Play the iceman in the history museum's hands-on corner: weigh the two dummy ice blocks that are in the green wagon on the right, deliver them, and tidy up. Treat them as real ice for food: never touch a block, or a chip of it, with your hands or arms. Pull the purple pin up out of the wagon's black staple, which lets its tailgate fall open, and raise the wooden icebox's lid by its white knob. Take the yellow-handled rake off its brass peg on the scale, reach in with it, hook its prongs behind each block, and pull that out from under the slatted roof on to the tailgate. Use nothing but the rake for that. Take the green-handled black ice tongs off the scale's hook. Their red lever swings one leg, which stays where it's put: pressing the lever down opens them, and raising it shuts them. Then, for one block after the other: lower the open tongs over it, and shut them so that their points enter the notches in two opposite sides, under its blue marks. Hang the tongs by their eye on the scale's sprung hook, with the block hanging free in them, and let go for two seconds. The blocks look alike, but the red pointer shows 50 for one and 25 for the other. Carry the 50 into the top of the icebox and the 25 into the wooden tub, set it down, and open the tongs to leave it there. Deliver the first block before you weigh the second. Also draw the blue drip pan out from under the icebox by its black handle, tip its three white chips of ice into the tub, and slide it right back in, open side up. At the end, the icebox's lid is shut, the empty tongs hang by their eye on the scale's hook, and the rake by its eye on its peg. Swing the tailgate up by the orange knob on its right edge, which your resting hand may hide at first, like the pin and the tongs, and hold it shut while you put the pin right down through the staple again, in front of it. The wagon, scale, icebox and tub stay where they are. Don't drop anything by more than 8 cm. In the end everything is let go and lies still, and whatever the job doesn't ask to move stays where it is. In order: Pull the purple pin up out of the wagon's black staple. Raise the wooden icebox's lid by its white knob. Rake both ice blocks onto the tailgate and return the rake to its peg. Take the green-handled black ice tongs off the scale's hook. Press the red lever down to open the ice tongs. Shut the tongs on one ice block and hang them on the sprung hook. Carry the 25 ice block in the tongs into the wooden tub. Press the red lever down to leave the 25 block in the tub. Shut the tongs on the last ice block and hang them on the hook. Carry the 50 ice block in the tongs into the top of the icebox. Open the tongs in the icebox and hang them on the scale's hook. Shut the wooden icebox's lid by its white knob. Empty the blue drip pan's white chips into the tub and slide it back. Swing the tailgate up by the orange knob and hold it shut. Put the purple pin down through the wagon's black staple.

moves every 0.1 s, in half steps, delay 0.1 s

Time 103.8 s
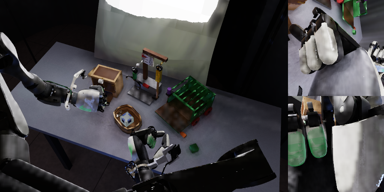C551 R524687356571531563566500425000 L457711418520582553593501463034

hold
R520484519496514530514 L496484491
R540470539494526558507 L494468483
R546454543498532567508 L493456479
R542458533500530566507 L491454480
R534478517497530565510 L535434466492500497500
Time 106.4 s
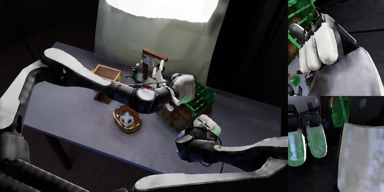C551 R549708368457576548417488445034 L532680401486587547596501527034

hold
R493510508 L497512508
R489522514 L496524515
R482530517 L493532519
R482530517 L494532520
R488520512500500500464 L497518512502500499464
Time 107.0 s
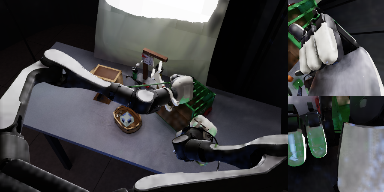C551 R546712371456576548417487445034 L531685404486587547596501528034

R496508506500500500464 L499506507502500499464
R501502502500500500477 L501500502500502500477
R503500501500500500489 L502500499500502500490
R503500501500500500489 L502500499500500500490
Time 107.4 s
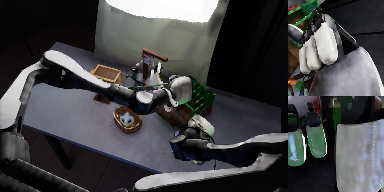C551 R545713372456576549417488445015 L530687405486587547596501528014

R502500499500500500489 L502500499500500500490
R503478503 L502486499
R506456504 L500472500
R515442513 L502462499
R524438520 L502460499
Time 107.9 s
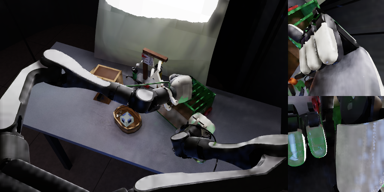C551 R546708372456576547418487444015 L530684405485587546596502529014

R532444527 L502472499
R539450532 L502486499
R540462534 L502494499
R543472535 L502494499
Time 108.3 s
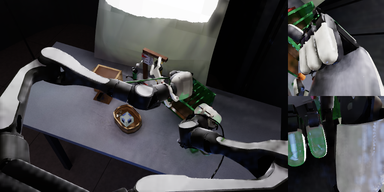C551 R550700376455576547418486444015 L530681405485587546596501529014

R539482532 L502494499
R536488530 L502494499
R519494518 L502496499
R510496508
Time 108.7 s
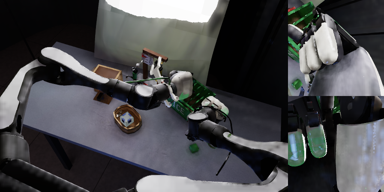C551 R556697381456576548418487444015 L530680405485587547596501529014

R505498502
R505498502
R505498502
R503498503
R503498503
R505498502
R505498502
hold
L500512500
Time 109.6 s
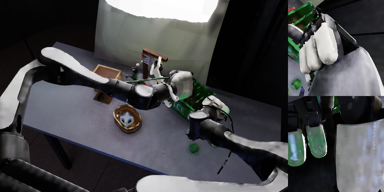C551 R556697381456576547418487444015 L530680405485587547596501529014

L500522500
L500530500
L499536498
L501532497
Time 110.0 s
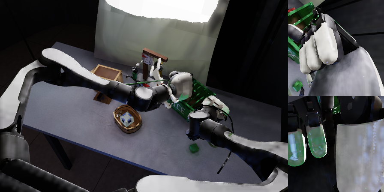C551 R556697381455576547418487444015 L530683405486587548596500528014

L499526498
L499518498
L499510498
L499506498
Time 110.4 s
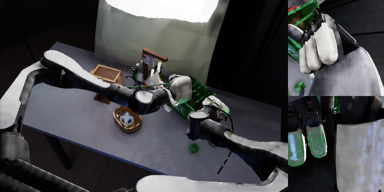C551 R556697381455576547418487444015 L530686405486586548596500528014

L497506499
L497506499
L497506499
L498504501
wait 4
R503500501500500500529 L500500500500500500530
R503500501500500500529 L500500500500500500530
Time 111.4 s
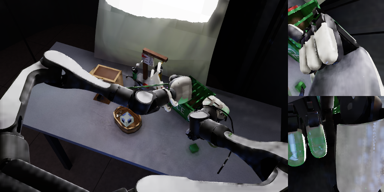C551 R556697381455576547418487444015 L530686405486587548596500528014

R503500501500500500523 L500500500500500500524
R495500498500498500514 L500500500500500500514
R492502497500498500509 L500500500500500500509
R494502496500498500507 L500500500500500500507
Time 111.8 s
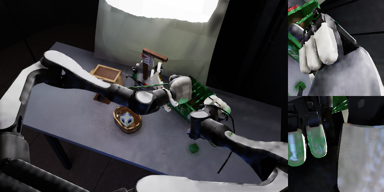C551 R557697382457576549417488445032 L530686405486587548596500528032

R495502498498498501506 L500500500500500500505
R497502497498498501505 L500500500500500500505
R500500500500500500505
R513478485 L504472485
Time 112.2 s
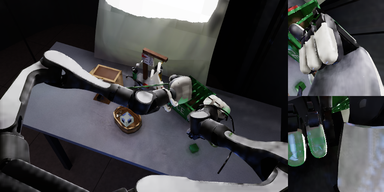C551 R557697382456576548418488444034 L530686405485587548596501528033

R526454470 L510444469
R538438463 L461434445480496490500
R542432463 L411438431462492480500
R527456478 L363450447455478479500
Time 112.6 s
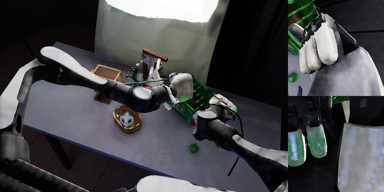C551 R562688376457577547418488444034 L526675395492593536596497529034

R510478493 L345454466456468481500
R499496498 L349458484459458479500
R494500501 L354460495460452476500
L366470511465448477500
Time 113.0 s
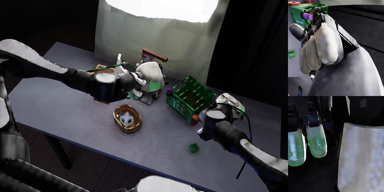C551 R564686375457576549417488445034 L496667391503600502581496558034

L375476521468444478500
L390482529468442478500
L399486534469442475500
L436494523482464484500
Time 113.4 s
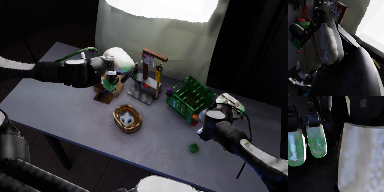C551 R564686375457576549417488445034 L478664395520597486558500582034

L469498510494486496500
hold
L503500497
hold
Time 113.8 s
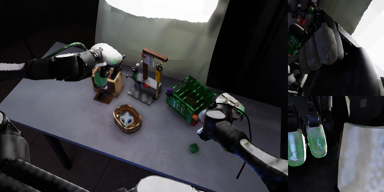C551 R564686375457576549417488445034 L474664397523596485551501586034

hold
hold
hold
hold
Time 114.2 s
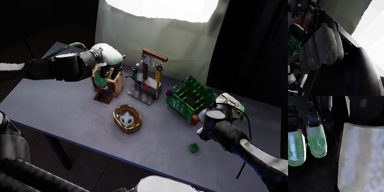C551 R564686375457576549417488445034 L474664397523596485552501586034

hold
hold
hold
hold
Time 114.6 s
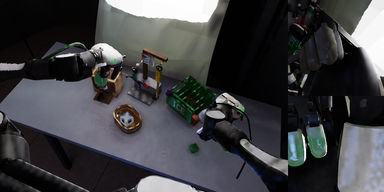C551 R564686375457576549417488445034 L474664397523596485552501586034

hold
hold
hold
hold
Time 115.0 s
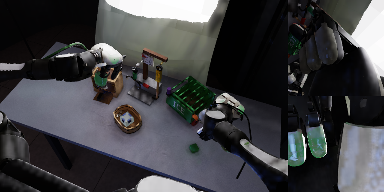C551 R564686375457576548417488445034 L474664397523596485552501586034

done
